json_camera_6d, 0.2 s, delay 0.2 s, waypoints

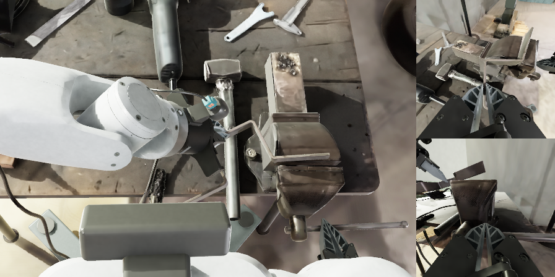R 203 151 804, -22 -84 49, 97 -15 19, 0. L 22 -4 761, 52 3 85, 44 85 -30, 5. Camera 847, 12 -39 -91
{"right": {"position": [0.203, 0.151, 0.804], "rotation": [0.088, -0.518, -0.851, 0.971, -0.148, 0.191], "gripper": 0.000}, "left": {"position": [0.022, -0.004, 0.761], "rotation": [0.728, -0.534, -0.431, 0.444, 0.845, -0.299], "gripper": 0.005}}

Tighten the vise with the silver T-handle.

{"right": {"position": [0.168, 0.171, 0.857], "rotation": [0.096, -0.516, -0.851, 0.970, -0.142, 0.195], "gripper": 0.000}, "left": {"position": [0.022, -0.004, 0.760], "rotation": [0.731, -0.533, -0.426, 0.442, 0.846, -0.299], "gripper": 0.000}}
